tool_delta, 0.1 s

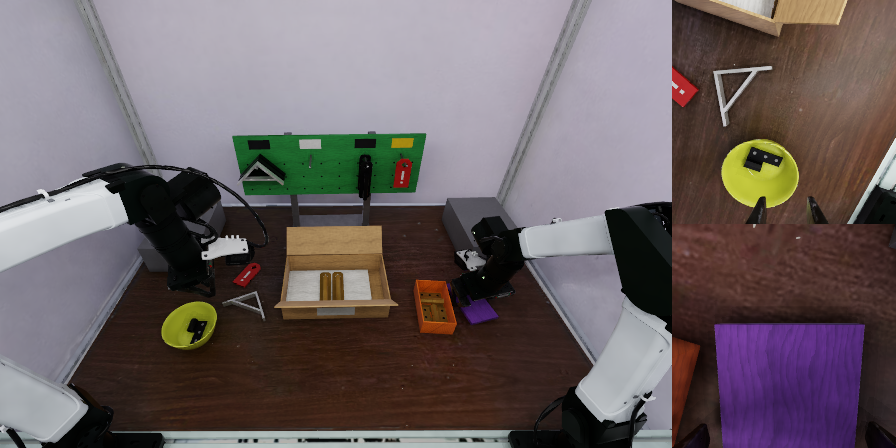R 343 645 492, -6 97 21, 96 1 26, 92. L -243 476 389, 16 98 8, 33 2 -94, 24. Camera 664, 0 63 77, 100 0 0

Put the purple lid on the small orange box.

R500500500500500500458 L500500500500500500501
